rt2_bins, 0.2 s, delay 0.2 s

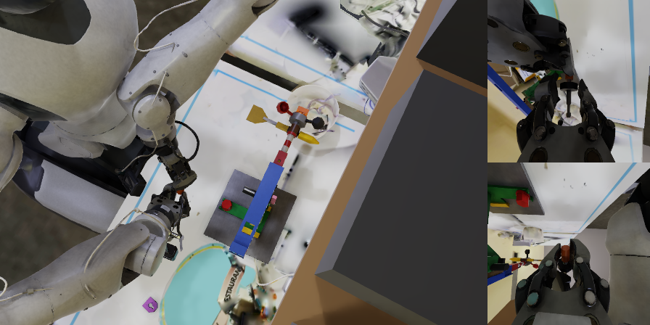R 264 -111 156, -7 64 -76, -99 -11 0, 15. L 257 -80 193, 34 -27 -90, -82 39 -43, 35. Camera 508 -254 1199, -13 26 -96, 90 44 0

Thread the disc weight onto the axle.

0 128 128 128 128 128 128 255 129 126 126 128 128 128 255
